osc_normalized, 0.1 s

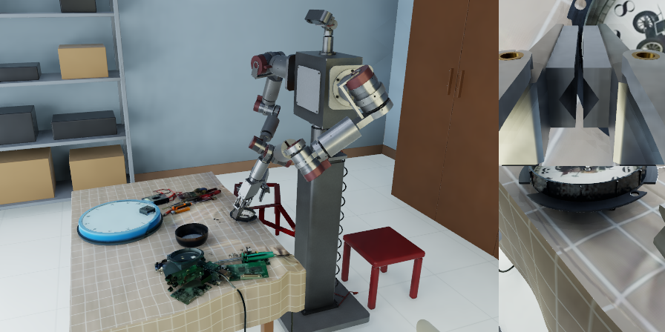R 233 -124 51, 53 75 -39, 81 -58 0, 74. L 341 -10 45, 27 -34 -90, -86 -50 -7, 2. Camera 895 1676 916, -32 -88 -34, -94 34 0

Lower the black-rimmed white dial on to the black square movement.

[0.000, 0.000, 0.000, 0.000, 0.000, 0.000, -0.83, 0.003, -0.003, -0.002, 0.000, 0.000, 0.000, 1.00]
